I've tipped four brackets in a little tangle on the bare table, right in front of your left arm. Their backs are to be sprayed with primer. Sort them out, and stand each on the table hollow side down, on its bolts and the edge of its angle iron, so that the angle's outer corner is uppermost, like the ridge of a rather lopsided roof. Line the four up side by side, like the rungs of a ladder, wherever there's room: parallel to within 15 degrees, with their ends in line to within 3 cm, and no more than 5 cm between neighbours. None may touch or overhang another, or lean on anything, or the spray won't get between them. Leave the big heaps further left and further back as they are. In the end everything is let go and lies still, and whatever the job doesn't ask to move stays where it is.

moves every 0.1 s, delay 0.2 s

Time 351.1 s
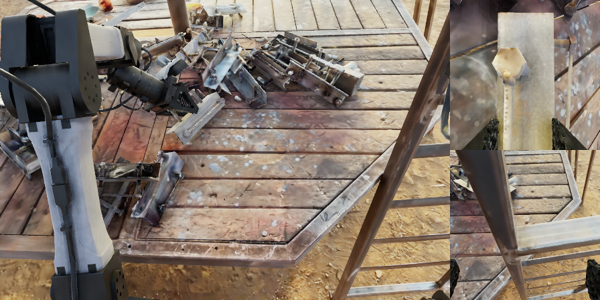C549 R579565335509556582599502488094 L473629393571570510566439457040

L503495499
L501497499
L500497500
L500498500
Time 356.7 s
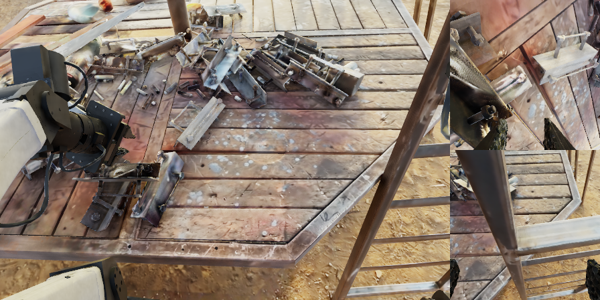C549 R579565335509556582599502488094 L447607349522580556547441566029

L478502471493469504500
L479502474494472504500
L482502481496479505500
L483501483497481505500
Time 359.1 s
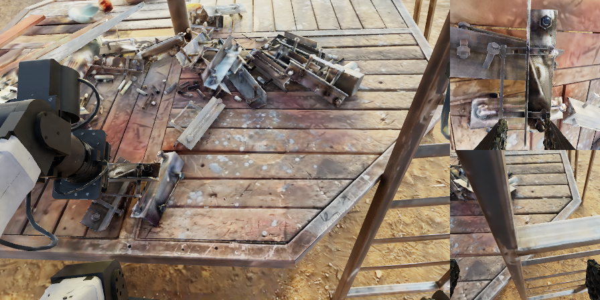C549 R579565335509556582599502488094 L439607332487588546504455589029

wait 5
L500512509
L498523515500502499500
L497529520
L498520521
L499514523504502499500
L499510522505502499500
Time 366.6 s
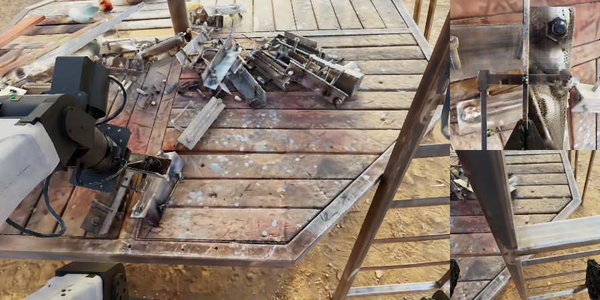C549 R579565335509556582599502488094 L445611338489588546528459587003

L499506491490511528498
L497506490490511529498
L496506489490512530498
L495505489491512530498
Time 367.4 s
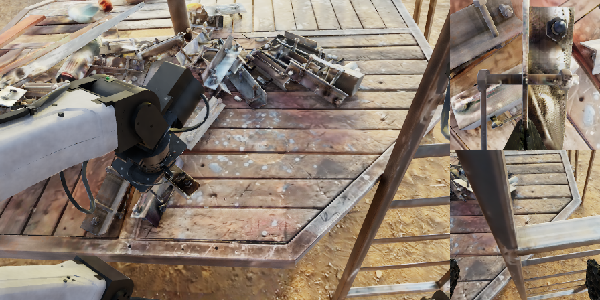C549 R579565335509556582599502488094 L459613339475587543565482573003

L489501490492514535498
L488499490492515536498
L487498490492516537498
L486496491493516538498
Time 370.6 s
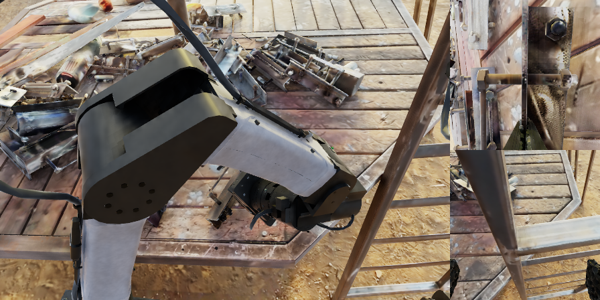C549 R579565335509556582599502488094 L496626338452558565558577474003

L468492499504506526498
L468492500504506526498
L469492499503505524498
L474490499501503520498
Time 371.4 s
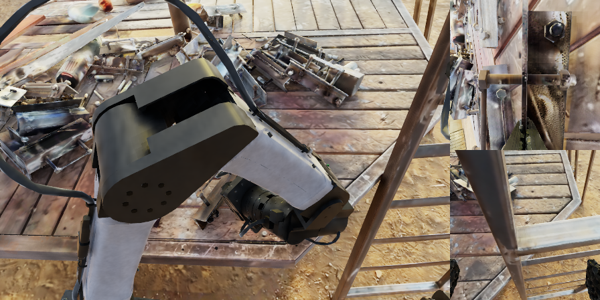C549 R579565335509556582599502488094 L491628338447549569545586474003

L492489499499501507498
L494492499499501505498
L496495499499500503498
L498496499
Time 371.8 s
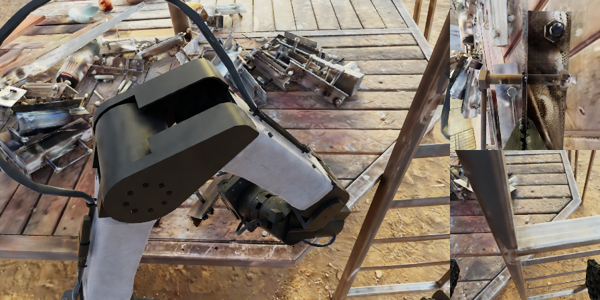C549 R579565335509556582599502488094 L489626338445545570539588474003

L499497499
hold
hold
hold
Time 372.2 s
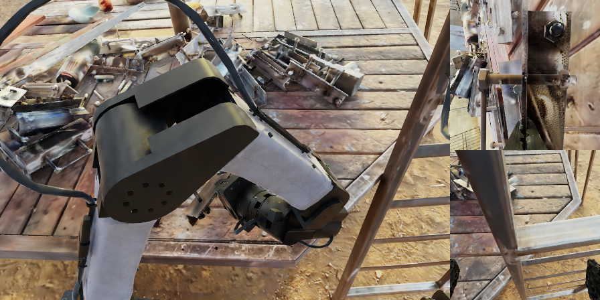C549 R579565335509556582599502488094 L488625337444544570537589473003

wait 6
L501502500
L501505500
L501511500
L502517500
L501521498498499497498
L501526495496497497498
L499524495496497498520
L499522495496498499520
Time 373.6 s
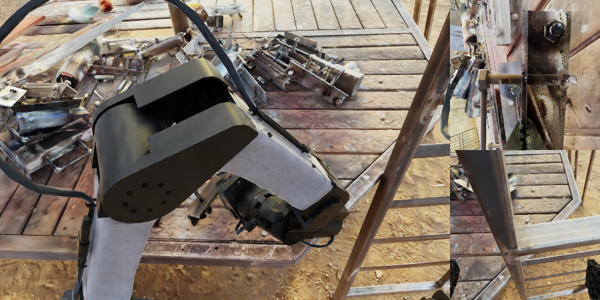C549 R579565335509556582599502488094 L489625338445544570538589474003

L498520496496498500515
L498520495496498500500
L498520495496498500500
L498520495496498500500
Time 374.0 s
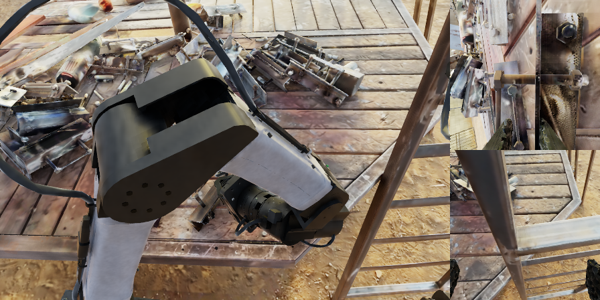C549 R579565335509556582599502488094 L489626337445546570540588474022

L502516491497498500500
L507509487
L515493479499499499500
L523477473500500500500
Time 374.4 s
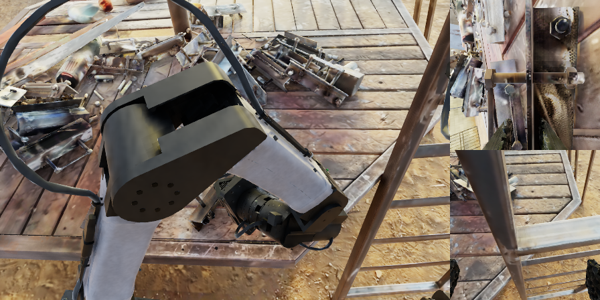C549 R579565335509556582599502488094 L488628337444545570538589473022

L509463481496498494500
L488455491490494490500
L470459500485491485537
L465464504482491482537
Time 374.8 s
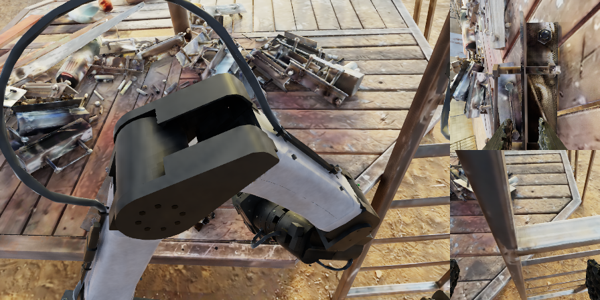C549 R579565335509556582599502488094 L496623332449546572540588473022

L467481502479493482520
L473495500478496482500
L480503501478497479500
L484504503479499476500
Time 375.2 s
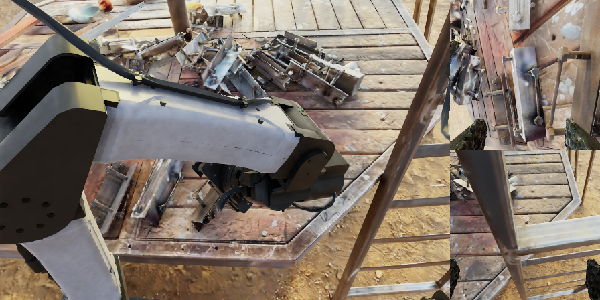C549 R579565335509556582599502488094 L484610335450563560558575470059

L488504504480499474500
L491505505481500472500
L494506506482501471500
L495507506483502471500
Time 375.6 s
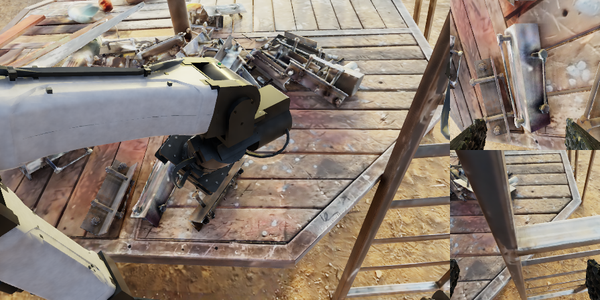C549 R579565335509556582599502488094 L473609336457578545572560465059

L497506508485503470500
L499506509486503469500
L500505511487503468500
L501503513489503467500
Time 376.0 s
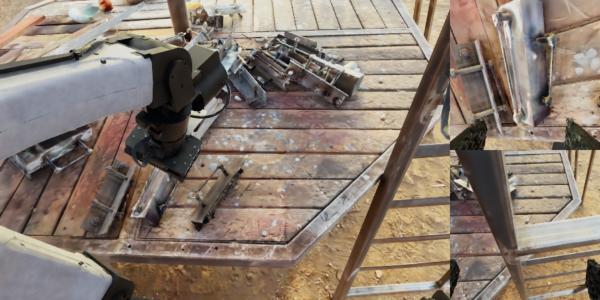C549 R579565335509556582599502488094 L462611338473594523587533465059

L502502515491504467500
L502501519492504467500
L504499522494504468500
L505496521496504470500
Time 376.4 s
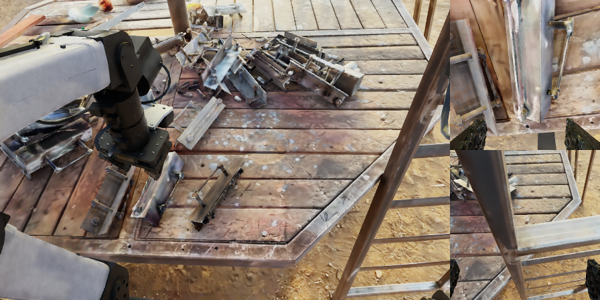C549 R579565335509556582599502488094 L454615338491599507595510470059

L506494517497504473500
L511492513500505479500
L511492512501505482500
L511492512502504484500
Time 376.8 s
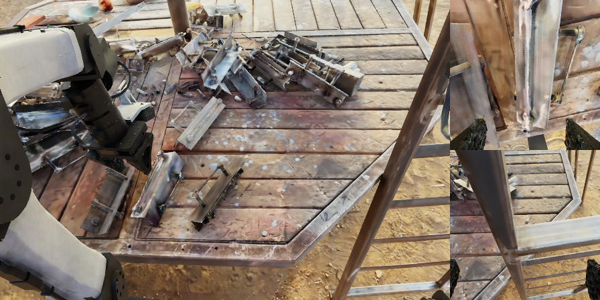C549 R579565335509556582599502488094 L449618341513599496596486475059

L508493513501502484500
L505493513501501484500
L505493513501501485500
L506493512501501485500
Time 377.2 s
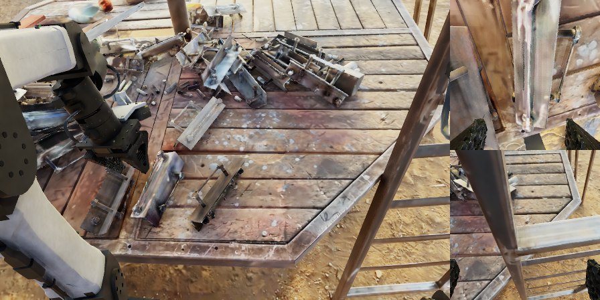C549 R579565335509556582599502488094 L448619342523597491594476475059

L507493512502501486500
L509492511503501488500
L511490510505501489500
L512490510505501490500
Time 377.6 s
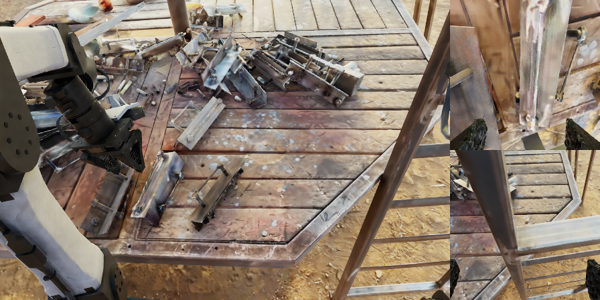C549 R579565335509556582599502488094 L446620343529595487592469478059

L511490511505501491500
L511490510505501491500
L509491509505501492500
L508495506503500494500
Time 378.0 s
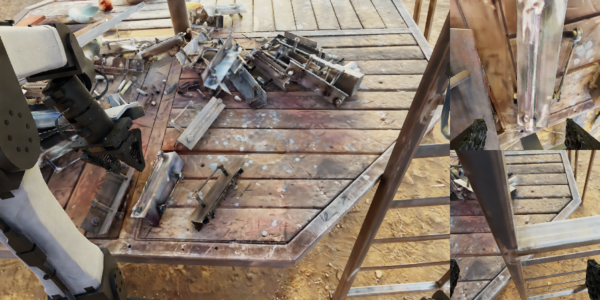C549 R579565335509556582599502488094 L446619344531594488591467477059

L506497503502500496500
L504498502
L502499502
hold
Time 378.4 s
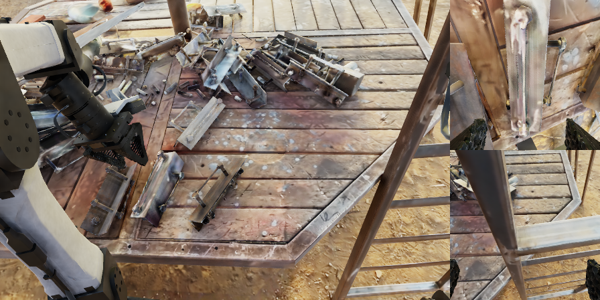C549 R579565335509556582599502488094 L448618345536593490590463476059

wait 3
L505514500
L509526499
L511535499500499502500
L510532499
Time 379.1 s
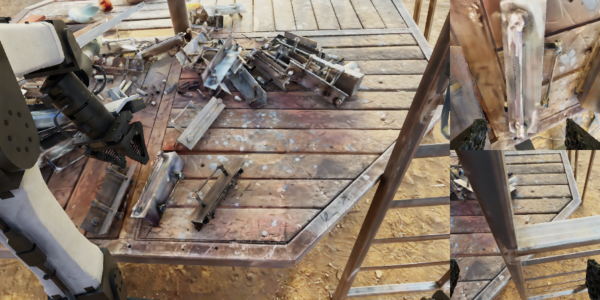C549 R579565335509556582599502488094 L449618346537592491589462475059

L508528502
L505525503502498502500
L505525501
L505524499
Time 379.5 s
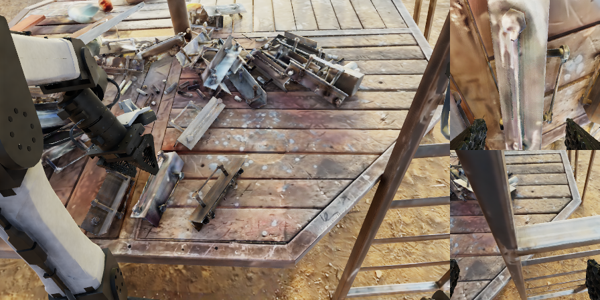C549 R579565335509556582599502488094 L452625345537592490589462474059

L504520500
L504518499
L504517498
L504517496
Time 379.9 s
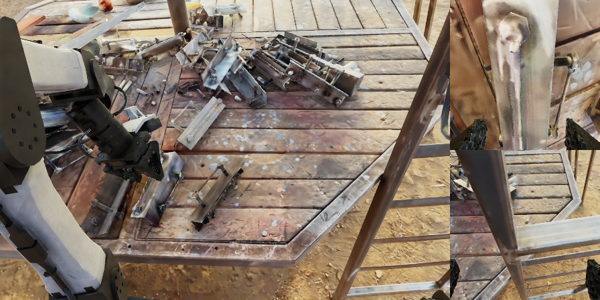C549 R579565335509556582599502488094 L453630345536593491589462474059

L504518496
L503516497
L502513497
L501510497
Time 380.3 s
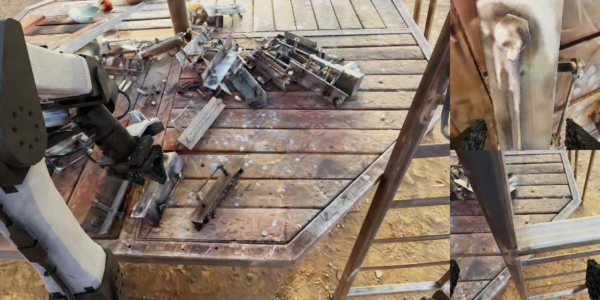C549 R579565335509556582599502488094 L454632344536593491589463474059

L501509497
L501509496
L501509496
L501507497
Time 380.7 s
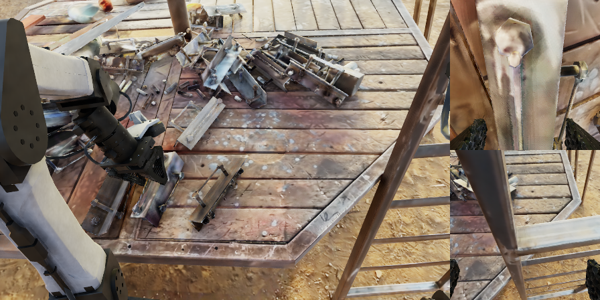C549 R579565335509556582599502488094 L455633345536593492589463474059

L500504500
L500502501
hold
hold
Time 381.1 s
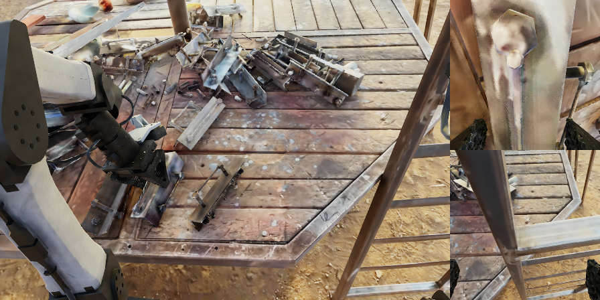C549 R579565335509556582599502488094 L455635344536593491589463475059

L499501498
L499501499
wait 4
L499500500500500501460
L499500500500500501460
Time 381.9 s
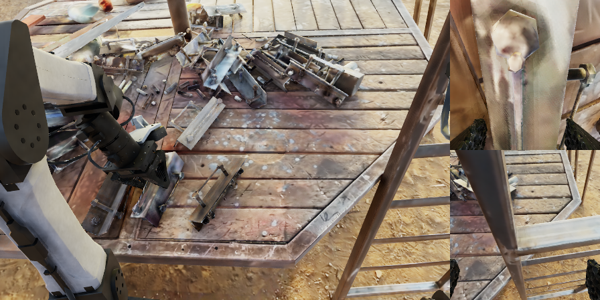C549 R579565335509556582599502488094 L455635344536593491590463476059

L499500500500500500460
L499500500500500500461
L499500500500500500460
L499500500500500500460
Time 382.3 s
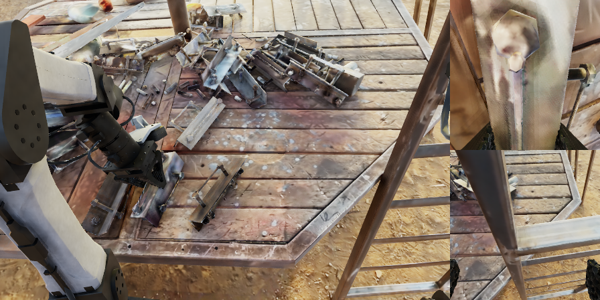C549 R579565335509556582599502488094 L455635344536593491590463476040

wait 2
L499495500
L499490500
L499481500
L499473500
L500460500
L502447500
L503452501
L504462498
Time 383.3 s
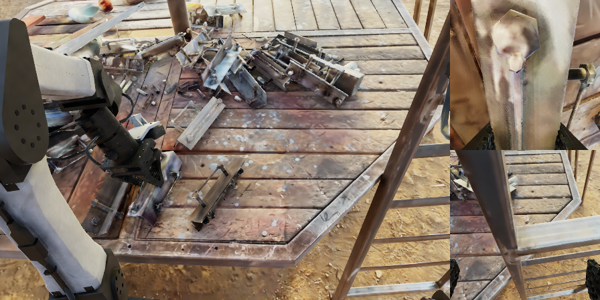C549 R579565335509556582599502488094 L454633343534593489590464476040

L504473495
L504479495
L504479497
L504480499502499498490
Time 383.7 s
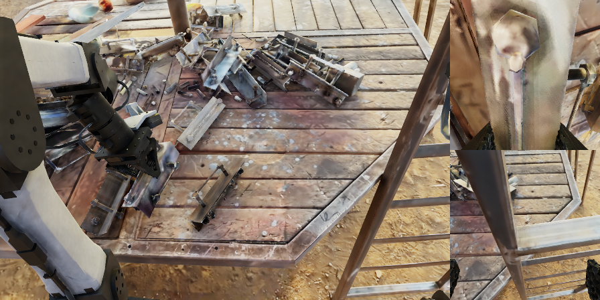C549 R579565335509556582599502488094 L454627344534594490590465476040

L504481501503499498490
L504485502503499498490
L504492501
L504498500
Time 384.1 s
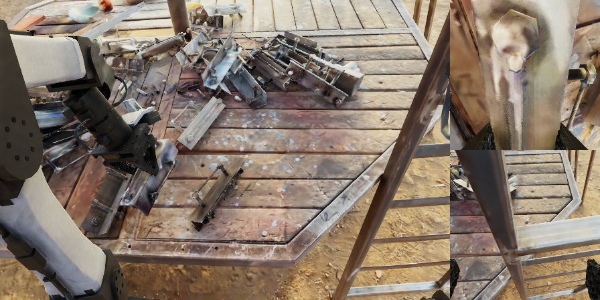C549 R579565335509556582599502488094 L454623344534594491590465476040

L504500500
L503501502
L502501502
L501501501
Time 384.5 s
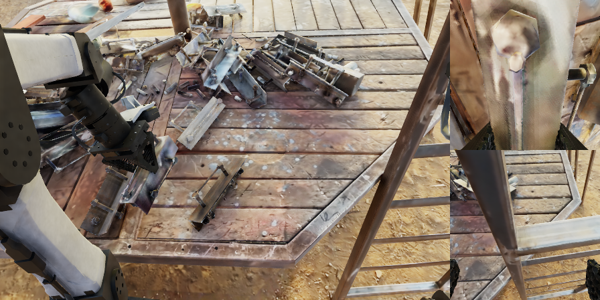C549 R579565335509556582599502488094 L454621343534593491590464476040

L501501501
L500502501
L500502501
L500502501
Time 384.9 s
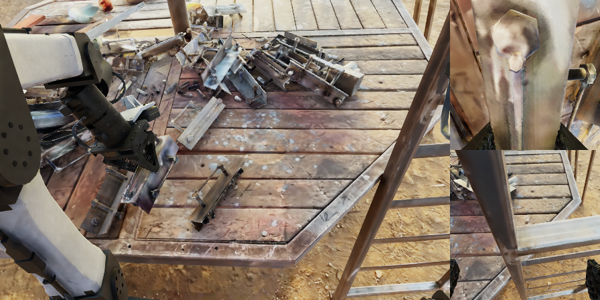C549 R579565335509556582599502488094 L455621343535593491590463476040

L500502501
L500502501
L500502501
hold
L511497511500504500490
L522493520500506501490
L528490526500508501490
L530492527499507501490
L529496524497506502490
L527498521496506502490
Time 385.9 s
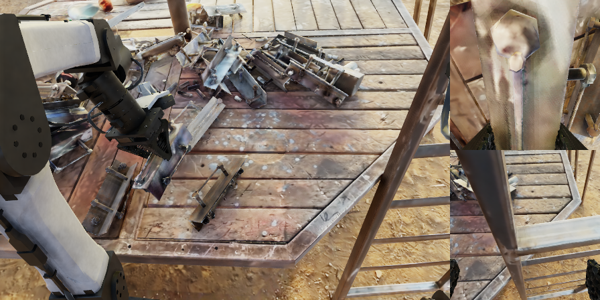C549 R579565335509556582599502488094 L462618351534594492588465467040

L528500522496506503490
L528502522497507503490
L526504522497506503490
L526507522497507504490
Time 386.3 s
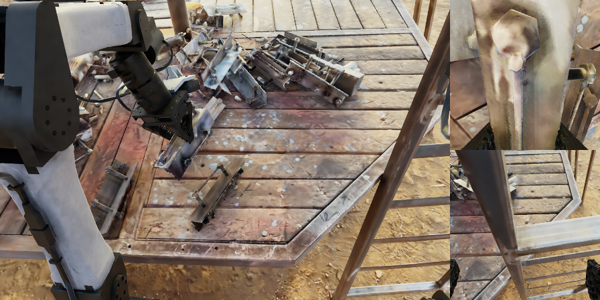C549 R579565335509556582599502488094 L473617360533594490585466459040

L525510523497507504490
L524511523497507505490
L522515522497507505490
L519517519497506506490
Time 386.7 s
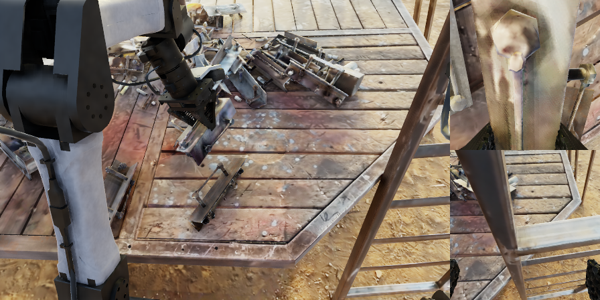C549 R579565335509556582599502488094 L482618368532594488581466453040

L514517516498506506490
L506514509498504506490
L499516504498503506490
L494518501498502506490
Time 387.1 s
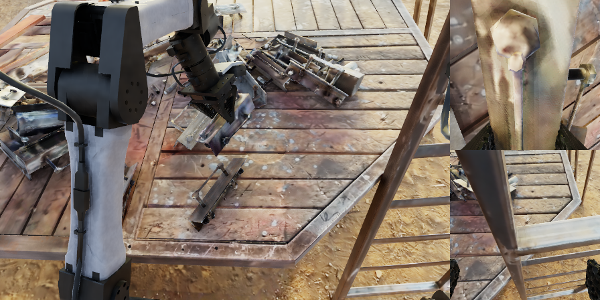C549 R579565335509556582599502488094 L493622376531594485577466447040

L493521502498501506490
L494522503499501506490
L494520503500501505490
L495520503500502505490
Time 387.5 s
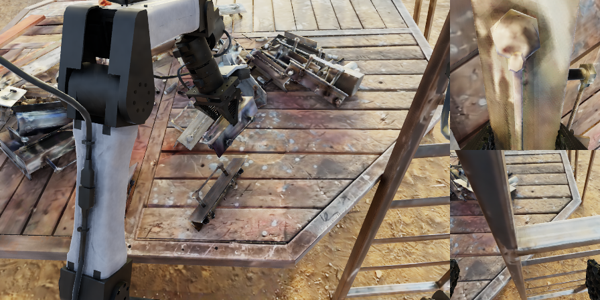C549 R579565335509556582599502488094 L494624376530594483577466446040

L494521503500501505490
L494524502500501505490
L494526501500501505490
L493524500499501505490
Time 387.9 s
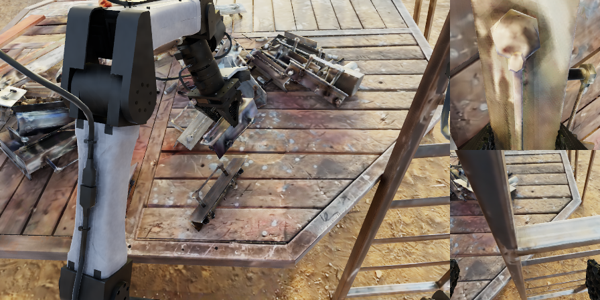C549 R579565335509556582599502488094 L494625377530594484577466446040

L493520501499501505490
L493517502500501505490
L493516501500501505490
L493515501500501505490
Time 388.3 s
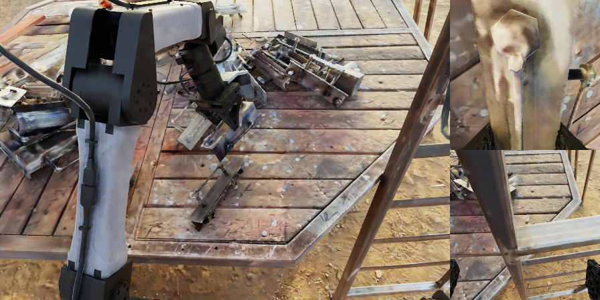C549 R579565335509556582599502488094 L494628377530594483577466446040

L493515501500501505490
L494514500499501504490
L495510499499501503490
L497505499
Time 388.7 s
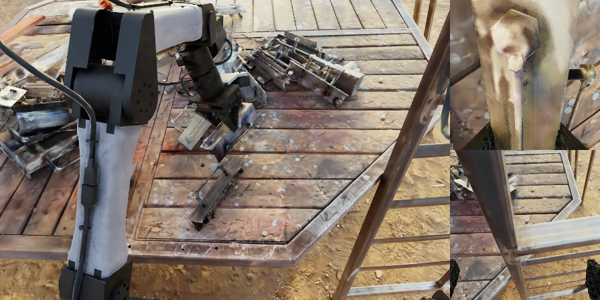C549 R579565335509556582599502488094 L493630377528595484578468446040

hold
hold
L500498500
L500498500
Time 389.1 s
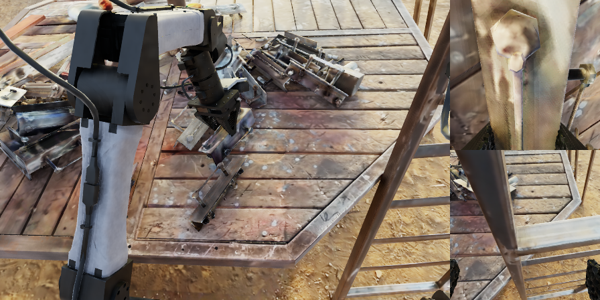C549 R579565335509556582599502488094 L492632377526595483578469446040

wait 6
L500504500
L500510500
L498515499499500501490
L496518498499500503490
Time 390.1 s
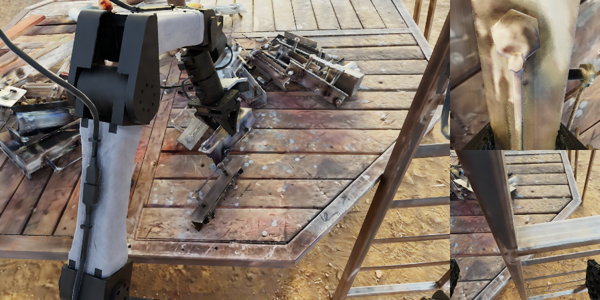C549 R579565335509556582599502488094 L492633377526595483578469446040

L497515500499500502514
L497513500499500502512
L498511500499500502511
L498511500
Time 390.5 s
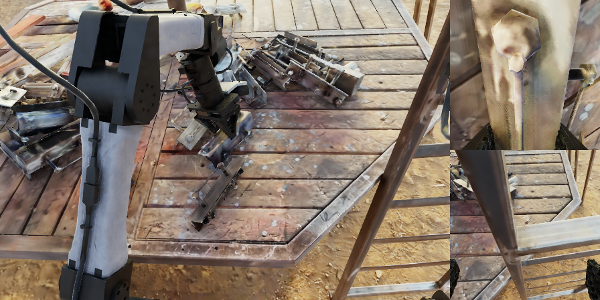C549 R579565335509556582599502488094 L492635376525595482578469446040

L498511500
L498511500
L496503502
L495495503
L493472506501500500500
